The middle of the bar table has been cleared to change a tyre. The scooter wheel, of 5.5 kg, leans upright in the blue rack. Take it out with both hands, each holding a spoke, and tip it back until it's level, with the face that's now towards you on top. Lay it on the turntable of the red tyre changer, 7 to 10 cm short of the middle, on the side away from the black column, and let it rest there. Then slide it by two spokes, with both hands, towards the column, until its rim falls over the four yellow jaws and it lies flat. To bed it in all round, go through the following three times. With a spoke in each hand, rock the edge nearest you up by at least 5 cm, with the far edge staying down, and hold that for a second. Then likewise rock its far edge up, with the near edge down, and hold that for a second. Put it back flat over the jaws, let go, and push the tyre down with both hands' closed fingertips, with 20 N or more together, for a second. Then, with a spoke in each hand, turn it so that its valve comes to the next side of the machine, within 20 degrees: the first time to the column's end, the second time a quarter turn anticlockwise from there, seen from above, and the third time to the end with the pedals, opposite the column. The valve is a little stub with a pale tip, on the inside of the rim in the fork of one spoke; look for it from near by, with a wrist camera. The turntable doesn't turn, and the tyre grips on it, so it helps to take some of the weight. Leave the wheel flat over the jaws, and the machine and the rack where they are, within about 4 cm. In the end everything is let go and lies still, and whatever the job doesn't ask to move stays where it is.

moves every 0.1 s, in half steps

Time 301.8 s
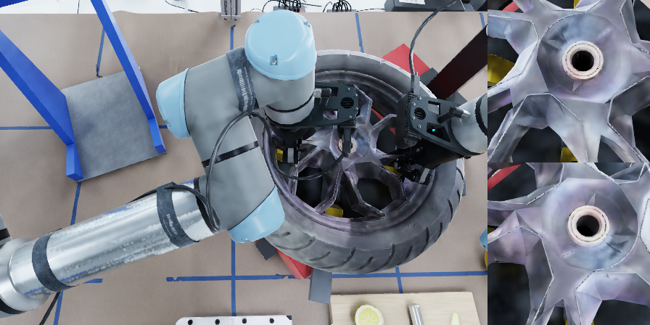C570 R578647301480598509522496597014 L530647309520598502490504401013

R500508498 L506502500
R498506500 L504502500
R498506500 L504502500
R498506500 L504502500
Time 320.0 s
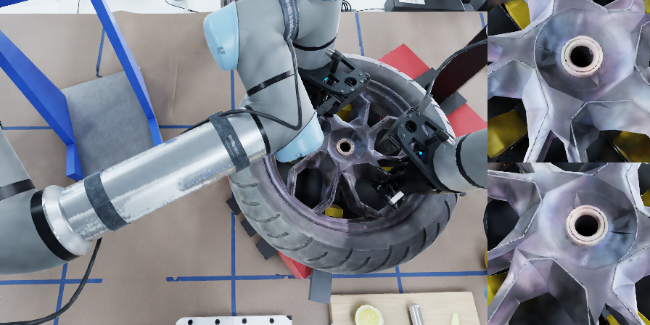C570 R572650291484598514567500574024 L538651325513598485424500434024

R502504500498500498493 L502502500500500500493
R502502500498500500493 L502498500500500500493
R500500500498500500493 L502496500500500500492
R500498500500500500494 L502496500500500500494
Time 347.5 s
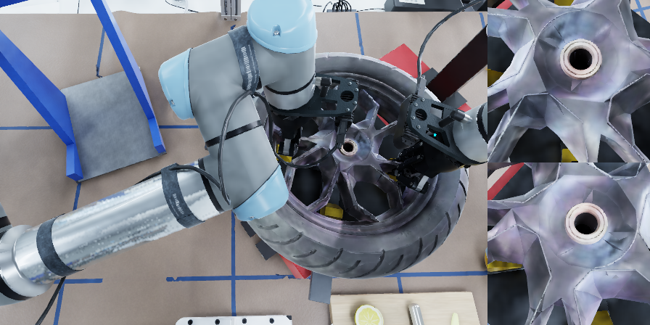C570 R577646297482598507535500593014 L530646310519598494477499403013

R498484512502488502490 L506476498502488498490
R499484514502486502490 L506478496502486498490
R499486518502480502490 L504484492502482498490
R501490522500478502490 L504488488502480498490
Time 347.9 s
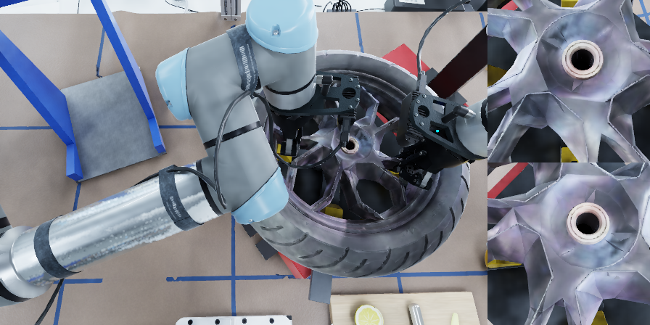C570 R578644298481598506530500595014 L530644309520598496482499402013

R501492528500472502490 L503490482502474500490
R501492532500468502490 L505490480502470500490
R501494536500464502490 L505490476502466500490
R501494540502462502490 L507490474502464498490
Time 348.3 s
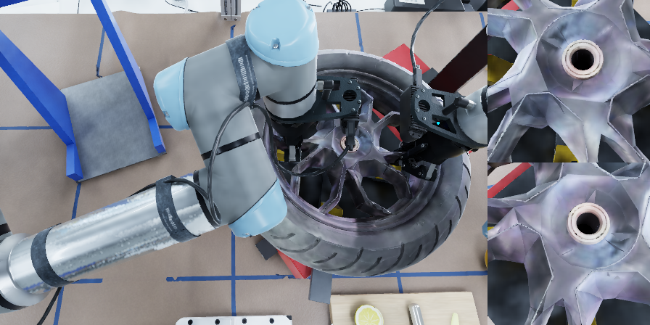C570 R579644301481598504518500598014 L530644307520598498494499400013

R499494540502460502490 L509490472502462498490
R498494542502458502490 L509490470502460498490
R495492540500458502490 L511490468502458498490
R493492540500458502490 L513490468500458498490
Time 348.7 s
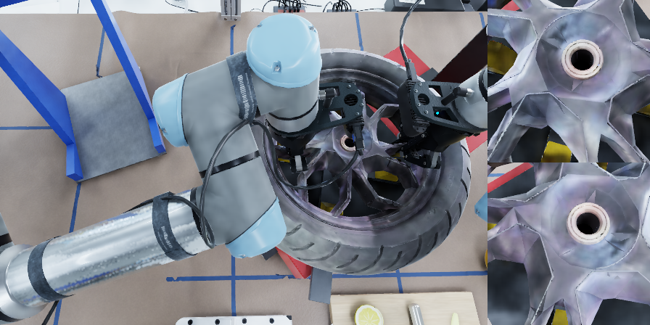C570 R579644306480598500502500600014 L530644303520598502511500401013

R493492530500468502490 L511490474500468498490
R491492530500468502490 L513492476500470498490
R491492528502468502490 L513492476502470498490
R491494524502472502490 L513492478502474498490
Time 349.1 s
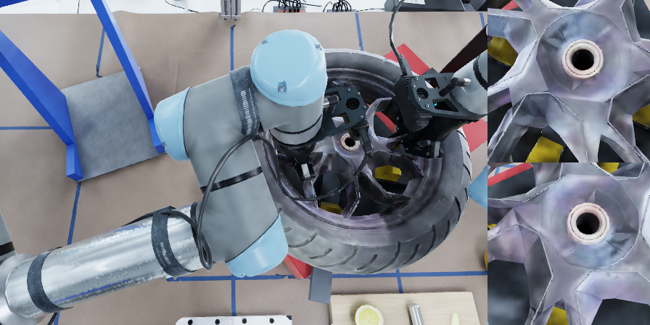C570 R579644310480598497488500599014 L531644300519598505525500403013

R489492524502472502490 L513490478502474498490
R489492522500474502490 L513490480502476498490
R489492520500478502490 L513490482502480498490
R489494518500478502490 L513492484502480498490
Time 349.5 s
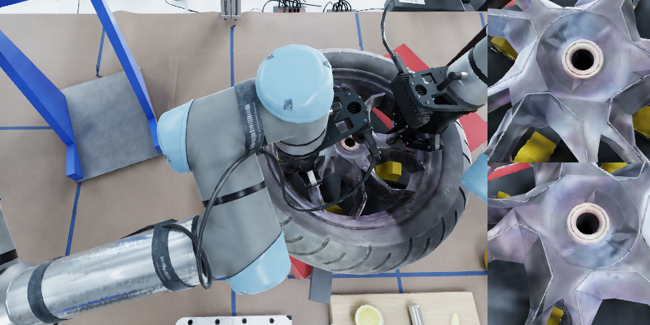C570 R579644312481598496479500598014 L532644298519598507534500406013

R489496518500478502490 L513492484502480498490
R491496514502484502490 L512492488502486498490
R490498512502486502490 L512494490500488498490
R490498512502488502490 L512496492500490498490
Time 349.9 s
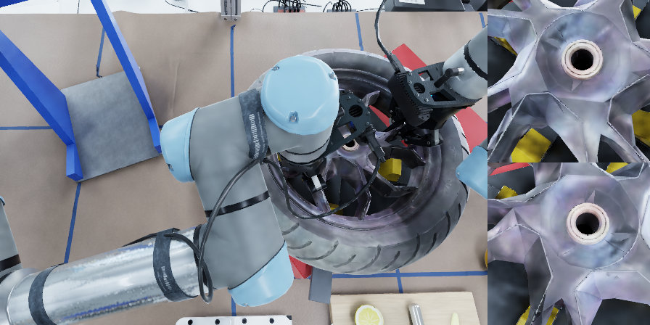C570 R578645314481598494471500596014 L532644296518598508541500409013

R490502510502490502490 L510498494500492498490
R492502508500492502490 L510500496502494498490
R492502506500494502490 L510500498
R494502504 L508502500
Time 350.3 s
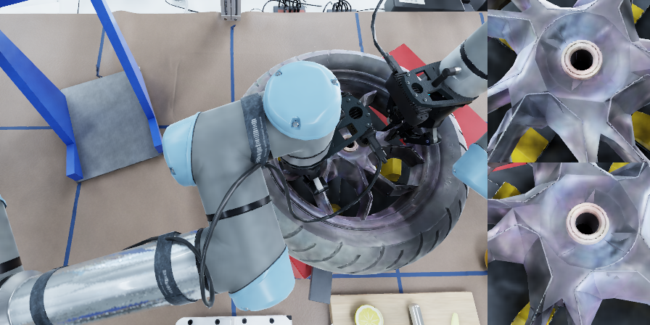C570 R578646315481598493468500595014 L533645295518598509544500410013

R494502504 L508502500
R494502502 L506502500
R494502502 L506502500
R494504502 L506502500
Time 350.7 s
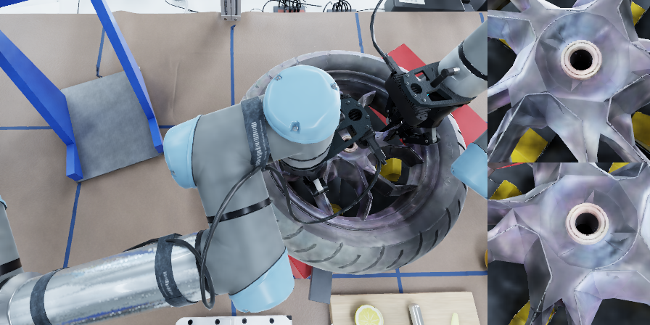C570 R578646315481598493467501594014 L533646295518598509544500410013

R494504502 L506502500
R494504502 L506502502
R494504500 L506502502
R494502500 L506500502
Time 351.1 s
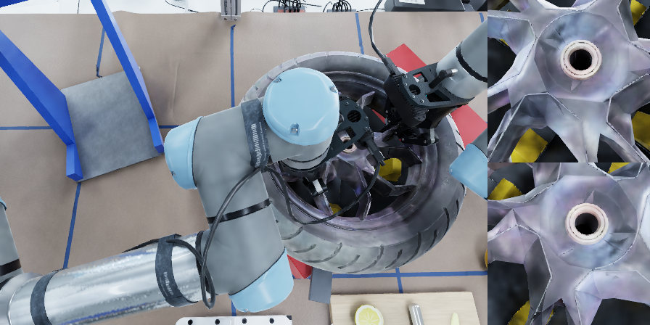C570 R578647315481598493467500594014 L533647295518598509544500410013

R494502500 L506500502
R494502500 L506500502
R494502500 L508500502
R494502500 L508498502
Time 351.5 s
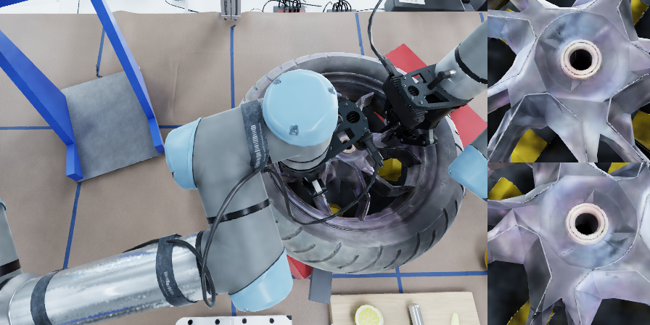C570 R578648315481598493467500594014 L533648295518598509544500410013

R494502500 L508498502
R494502500 L508498500
R494500500 L508498500
R494500500 L508496500
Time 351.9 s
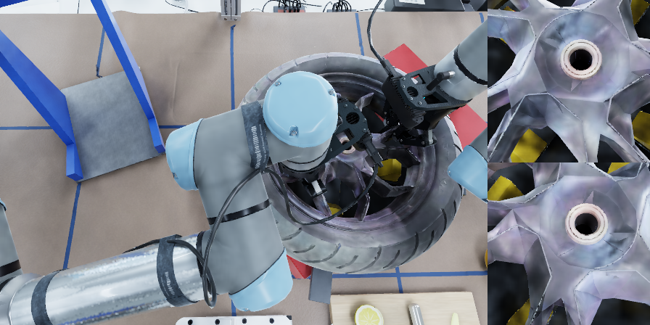C570 R578649315481598493467500594014 L533649295517598509544500410013

R494498500 L508494500
R494498500 L506494502
R496496500 L506492502
R496496500 L506492502
R496496500 L508492502
R496496500 L508492502
R496496500 L508492502
R496496500 L508492502
R496496498 L508492502
R496496498 L508490502
R496496498 L508490502
R496498500500500500516 L508490502500500498516
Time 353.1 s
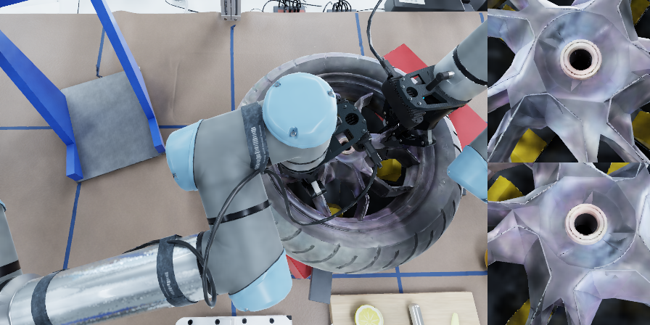C570 R577649315481598493467500594014 L533649295517598509544500410013

R496498500500500500516 L508490502500500498516
R496498500500500500516 L508490502500500498516
R496496500500500502516 L508490502502500498516
R498498500500500500511 L506490502502500498514
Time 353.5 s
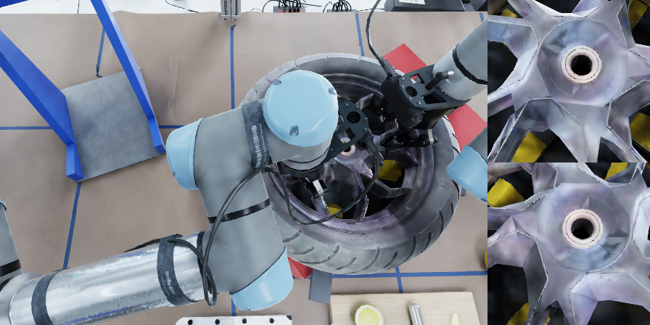C570 R577648315480598493467500594030 L533648295518598509544500410029

L504496500
L502498500
hold
hold
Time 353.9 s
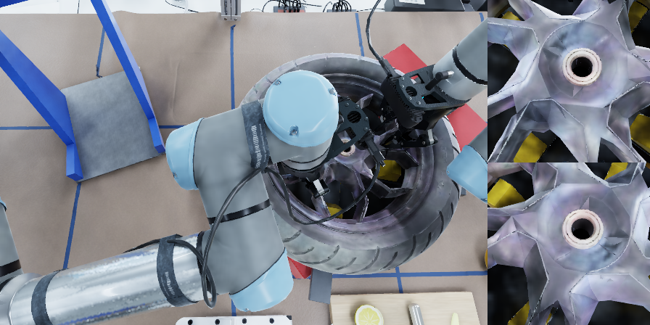C570 R577648315480598493467500594030 L533648295518598510544500410029

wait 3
R502500500
R502502498 L498504500
L496504498
R504504498 L496506498
R502504498 L494508498
R502504498 L492508498
R502504498 L494506500
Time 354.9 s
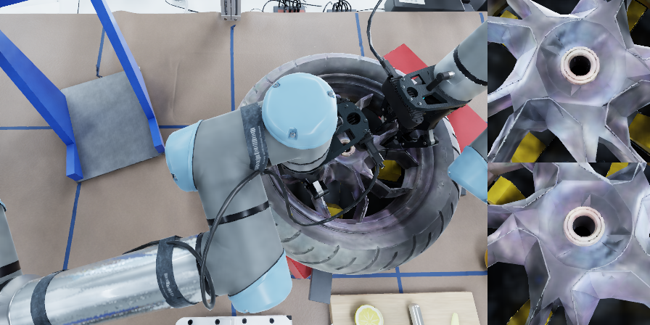C570 R577649315481598493467500594030 L533648295519598510544500410029

L496506500
L496504500
L498504500
L496504500
hold
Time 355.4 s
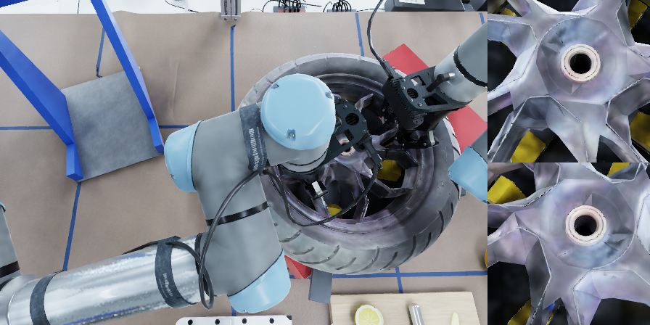C570 R577649315481598493467500594030 L533649295519598510544500410029

hold
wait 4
R502488500 L500488498
R504476502 L498478498
R506466502 L496468496
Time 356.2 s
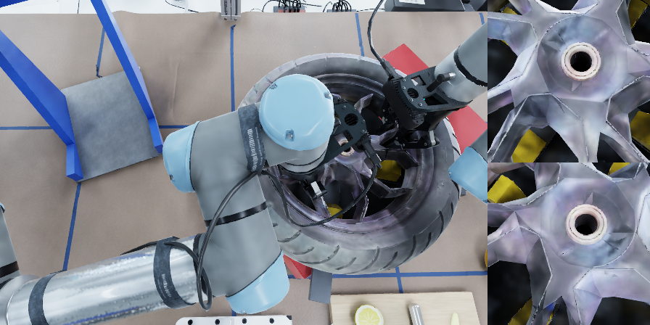C570 R578648315481598493467500594030 L532648295519598510544500410029

R506458504 L494462496
R506454504 L494456498
R506454504 L494454498
R508452504 L494452498
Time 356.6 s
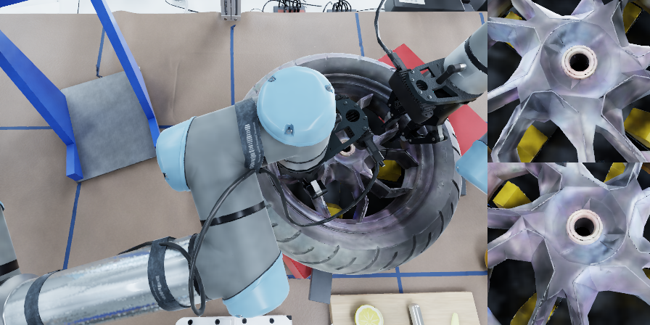C570 R579644315481598493467500594030 L531644294518598509544500410029

R508452504 L494452498
R508454500502504502500 L490454502500506500500
R510456496502508502500 L488456508500512500500
R510462490502514502500 L487462518500522500500
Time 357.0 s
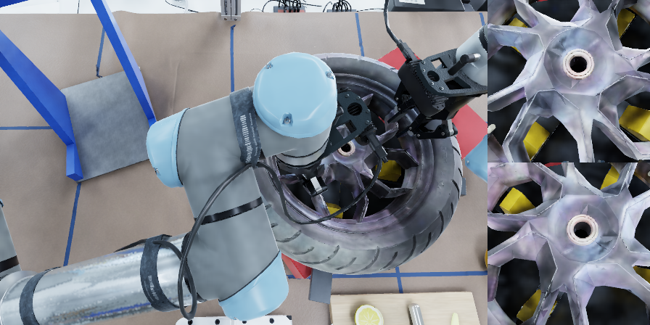C570 R580638315480598494468500595030 L530639294518598509543500410029

R511470484500520500500 L485468527500530500500
R511478478500524500500 L485476533500536500500
R511484476500528500500 L485482537500542500500
R509490474500530500500 L487488540500544500500
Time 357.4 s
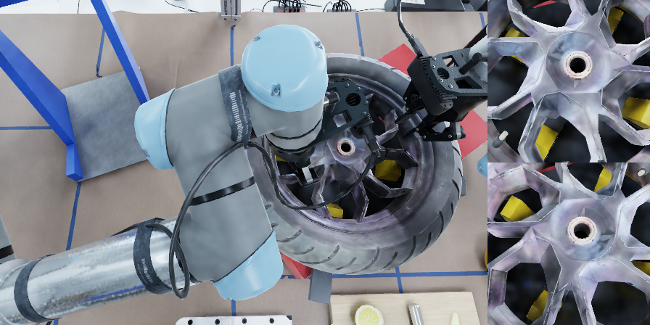C570 R581635313480598496477500597030 L528636297519598506529500404029

R507494472500530500500 L490492544500546500500
R505496470500530500500 L492494544500546498500
R505498468500530500500 L494496546500546498500
R503498468500530500500 L496496546500546498500
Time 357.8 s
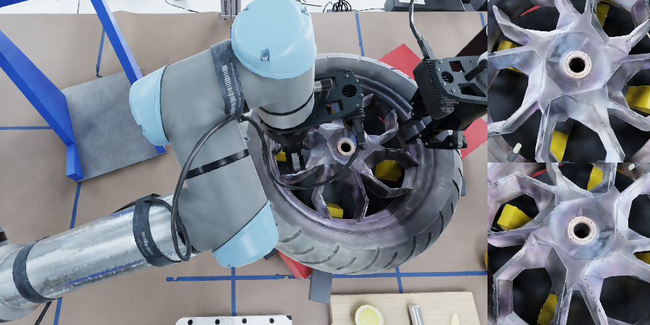C570 R582635310480598498488500599030 L527636302520598503513500401029

R501498468500532500500 L498496546500546500500
R501500470500532500500 L500498546500546500500
R499502470500532500500 L504500546500546500500
R497506470500530500500 L506504546500544500500
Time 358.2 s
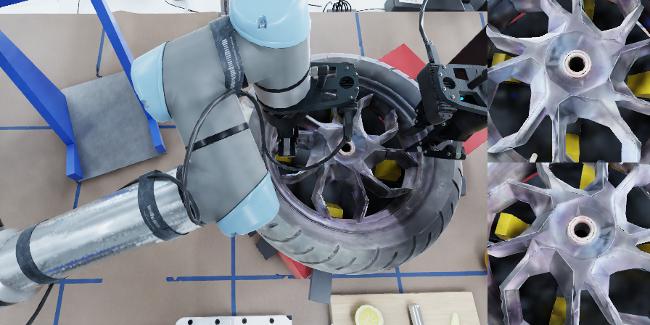C570 R582635306480598501503500600030 L527636308520598498492500400029

R495510470500528500500 L510508544500542500500
R493518476502524500500 L511516536500536500500
R491526482502518500500 L511522530500528500500
R494522488502512502500 L511520520500520500500
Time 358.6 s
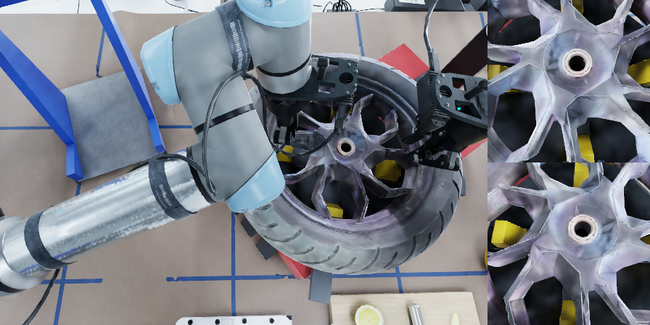C570 R582637303480598503513500599030 L528638312520598495476500403029

R492524492500508502500 L508522512500512498500
R494526496 L508522508500506498500
R494526498 L508522504
R494528500 L508524502
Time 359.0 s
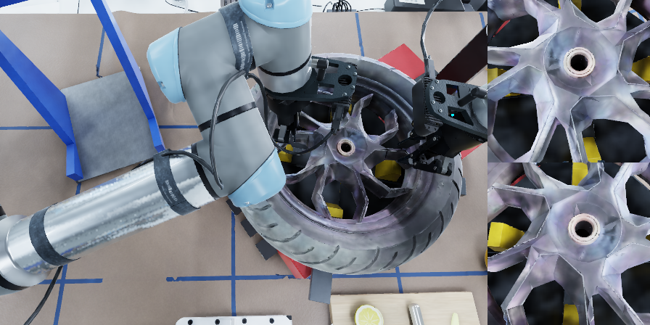C570 R581640302479598504516500599030 L529640313520598494473500404029

R494526500 L506526500
R494524500 L506526498
R496522500 L504524498
R496520500 L504522498
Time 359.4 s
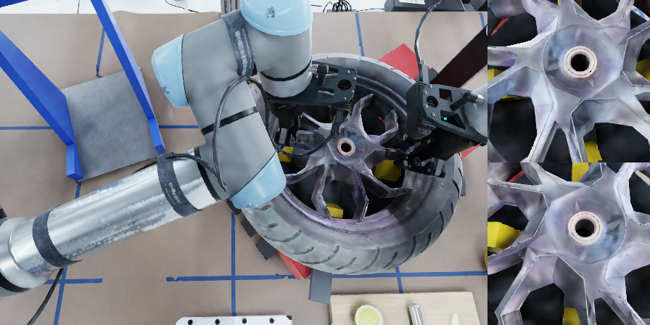C570 R580643302479598504516500599030 L529643313521598494473500404029

R496520500 L504522500
R496518500 L502520500
R498516500 L502518500
R498514500 L502516500
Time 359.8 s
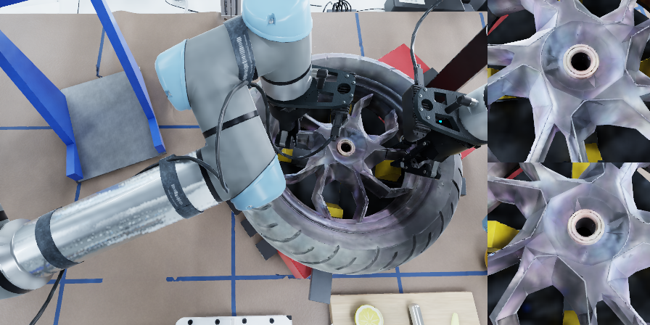C570 R580645302479598504516500599030 L530645313521598494473500404029

R498514500 L502516500
R498512500 L502514498
R498510500 L502512498
R498508500 L502512498
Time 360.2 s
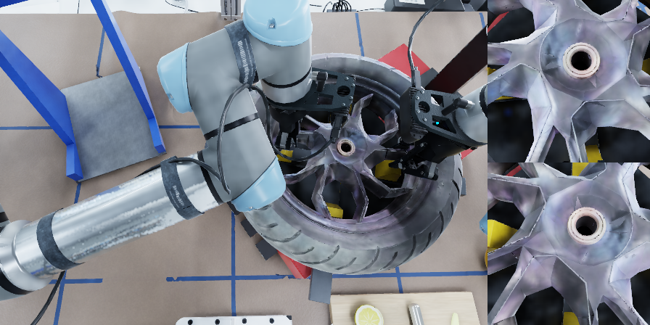C570 R579647302479598504516500599030 L530647313521598494473500404029

R498508500 L502510500
R498508500 L500510500
R498508500 L500510500
R498508500 L500510500
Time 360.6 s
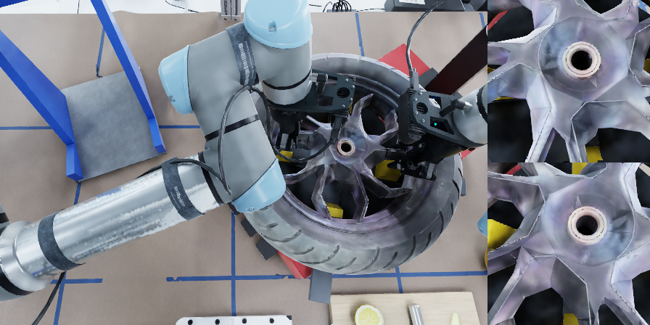C570 R579648302479598504516500599030 L530648313521598494473500404029

R498508500 L502512500
R498508500 L502512500
R498508500 L502512500
R498508500 L502510500
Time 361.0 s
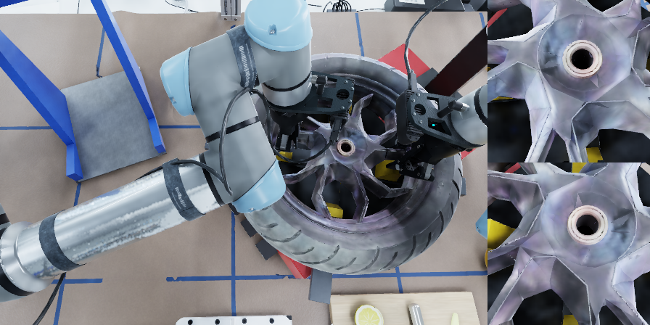C570 R579649302479598504516500599030 L530649313521598494473500404029

R498508500 L502510498
R500506500 L500508498
R500504500 L500506500
hold
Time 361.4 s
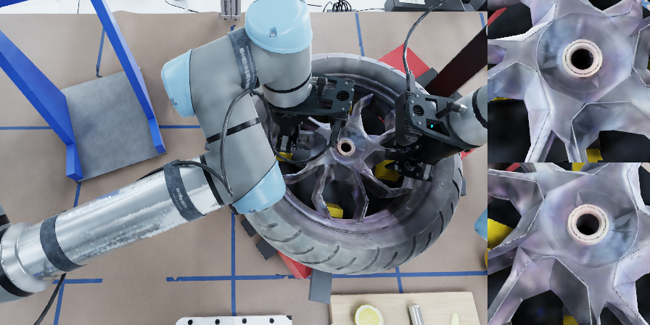C570 R579649302479598504516500599030 L531650313521598494473500404029

hold
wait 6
R498502502500500500495 L502500498500500500495
R498504502500500500495 L502502500500500500495
R498506504500500500495 L502504500500502500495
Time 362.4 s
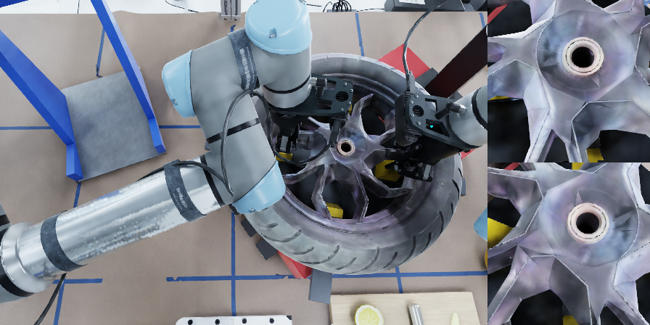C570 R579650302479598504516500599028 L531650313520598494473500404028

R498504504
R498504502500500500495 L502504500500500500494
R498504502
R498502500500500500493 L502500500500500500493
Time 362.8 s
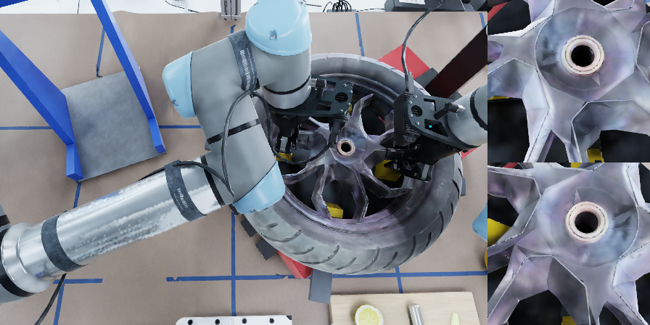C570 R579650303479598504516500599023 L531651313520598494472500404023

R498498500500500500493 L502496500500500500493
R498498500500500500492 L502496500500500500492
R498498500500498500493 L502496500500500500493
L502496500500500500495
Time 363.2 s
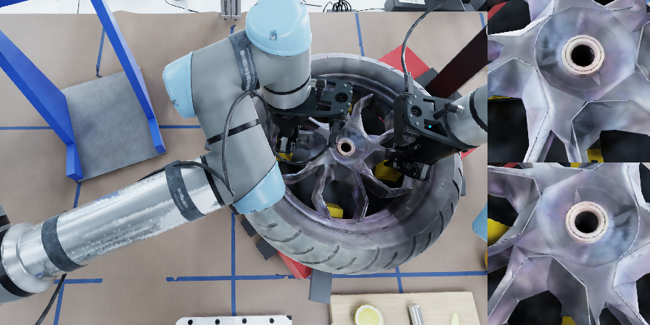C570 R579650303480598503516500599016 L530651313520598494473500404017

L502496500
hold
hold
R498498500500500500486 L500498500500500500486
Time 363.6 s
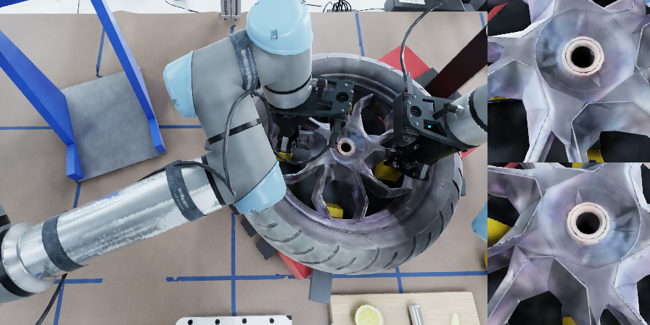C570 R579650303480598503515500599014 L531651313520598494473500404014

R500498502500502500486 L500498500502500500486
R500498502500502500486 L500500500502500500486
hold
L500500500500500500487
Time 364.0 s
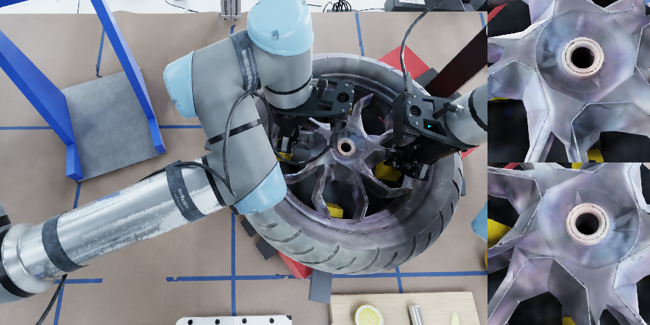C570 R579650303480598503516500599014 L531651313520598494472500404013

L500500500500500500487
L500500500500500500487
R500498500 L500498500
R500496502 L502494502
R498494502 L502492502
R498494502 L504490502
R496492502 L504488502
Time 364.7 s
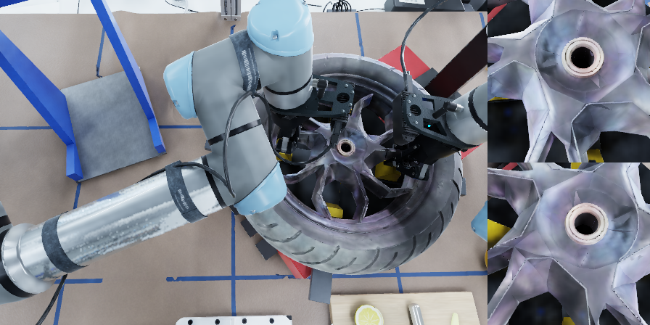C570 R579650303480598503517500599014 L531651313520598494473500404013

R496490502 L506484504
R496490502 L506484504
R496488502 L506482504
R496486502 L506480504
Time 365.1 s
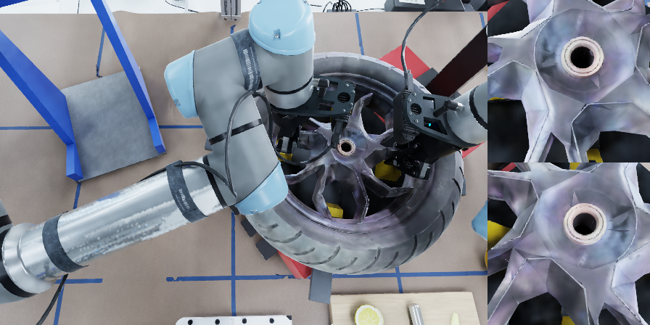C570 R579650303480598503517500599014 L531650312519598494473500404013

R496486500 L506478504
R496484500 L506476504
R496482500 L506474504
R496482500 L506472506
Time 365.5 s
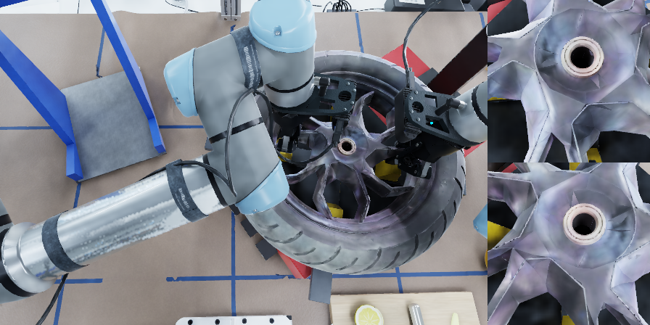C570 R579648303480598503517500599014 L531649312519598494473499404013

R496482500 L506472506
R496482500 L506472504
R496482500 L506472504
R496482502502496500490 L506472504
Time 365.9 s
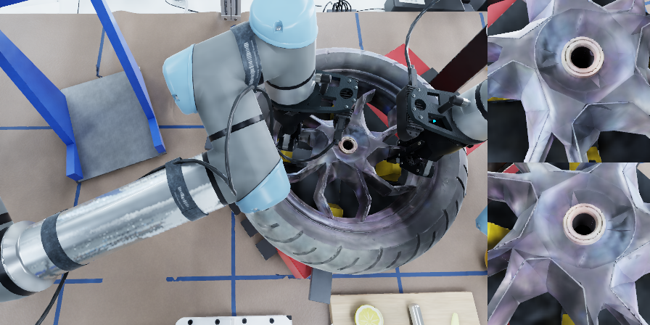C570 R579646303480598503517500599014 L531647312519598494473499404013

R496482504 L506474502500498498490
R496484506502492500490 L506474500500494498490
R496484506502490502490 L504476498500492498490
R496486510502486502490 L504478494500488498490
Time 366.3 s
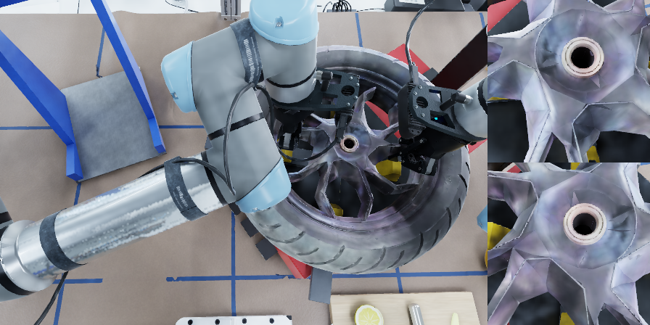C570 R579645303480598503515500599014 L531646312519598494475499403013

R496488512502484502490 L504480492502486498490
R497490514500480502490 L502484488502482498490
R497494518500476502490 L501488482502478498490
R500500500500500500490 L500500500500500500490
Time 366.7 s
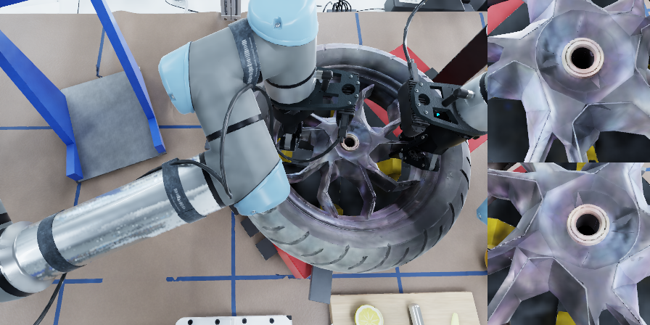C570 R579644305480598502508500600014 L530645312520598495478499402013

R500500500500500500490 L500500500
R499502486 L502498512
R499502476 L505494522
R499500468 L507494532
